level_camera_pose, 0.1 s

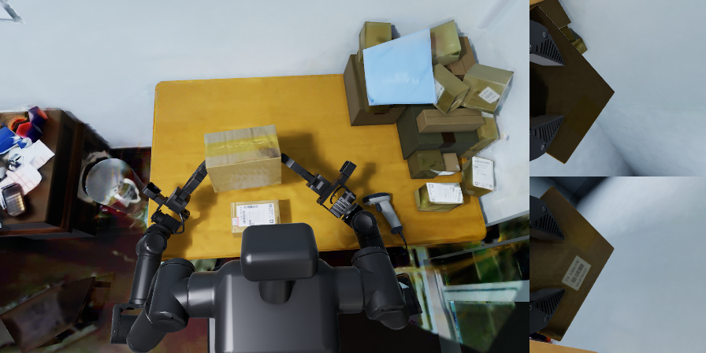R 64 1024 432, -80 -29 52, -4 90 44, 60. L -185 1027 401, 65 -42 64, 8 -79 -61, 60. Camera 1258, 0 94 34, 100 -1 0
R516756358420471552496590544060 L454757350565458564508421439060

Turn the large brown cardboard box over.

R514757358410465528493573568060 L455758352578453542510443418060
